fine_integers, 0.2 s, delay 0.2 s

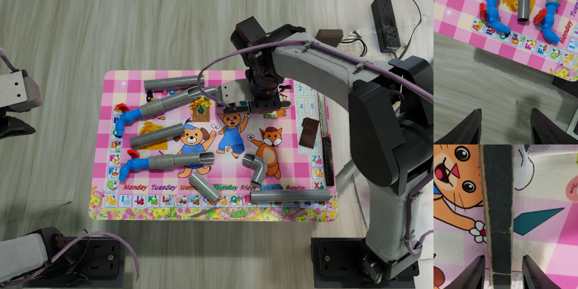R 354 -96 17, 0 0 -100, 99 13 0, 30. L 244 350 202, 11 -32 -94, -94 -35 1, 40. Camera 55 7 715, 27 0 -96, 0 -100 0
35390,-9561,1703,20681,23604,5,2952,24445,34978,20199,23846,-16613,4159,3971

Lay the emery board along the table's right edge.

35012,-9820,891,20731,23661,-388,2432,24441,34973,20190,23843,-16612,4160,4028
